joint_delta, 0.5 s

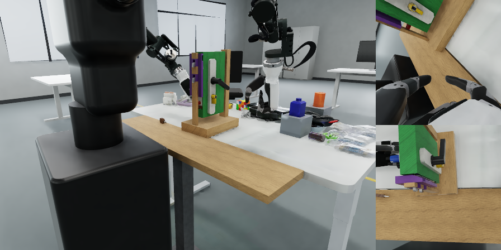R joints 102 -32 -60 75 30 15 -19, 405 -235 167, -18 77 -61, 57 -42 -70, 21, tips -3 115 203, -4 157 209, -13 120 143, -34 125 145, -52 130 146. L joints -80 20 37 -51 -61 -22 28, 479 78 179, 16 -99 1, 35 5 -93, 37, tips 11 106 207, 12 163 212, 20 120 144, 41 126 145, 59 131 145. Camera -231 -769 348, 55 78 -30, 81 -58 -1

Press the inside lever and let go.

R500500500500500500500506t500500500 L511498500478487526502503i500500500m500500500
